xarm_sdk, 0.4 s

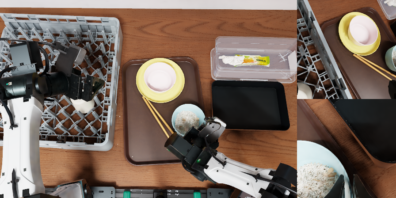R 237 -149 47, 73 -30 -62, -51 -84 -19, 8. L 329 213 246, 45 -53 -71, -46 -83 33, 90. Camera 44 39 902, 32 1 -95, 1 -100 0
right.set_servo_cartesian([236.8, -148.8, 47.5, -162.7, -49.9, -44.5])
right.set_gripper_position(76)
left.set_servo_cartesian([329.5, 213.4, 246.4, 155.2, -38.1, -13.0])
left.set_gripper_position(846)

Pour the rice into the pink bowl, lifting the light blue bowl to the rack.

right.set_servo_cartesian([244.0, -137.1, 94.1, -158.6, -47.9, -47.4])
right.set_gripper_position(0)
left.set_gripper_position(850)
